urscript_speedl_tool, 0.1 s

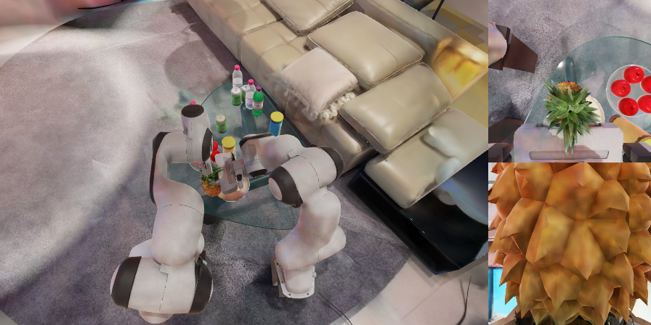R -156 1028 532, -97 7 -23, 23 -2 -97, 46. L -158 869 530, 1 100 0, -22 0 97, 78. Camera 1268, 0 86 51, 100 0 0

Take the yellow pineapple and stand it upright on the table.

speedl(in_tool([-0.001, -0.003, -0.002, 0.00, 0.00, 0.00]), a=5) # right
rq_move(140) # right
speedl(in_tool([-0.005, -0.001, 0.000, 0.00, 0.00, 0.00]), a=5) # left
rq_move(1) # left
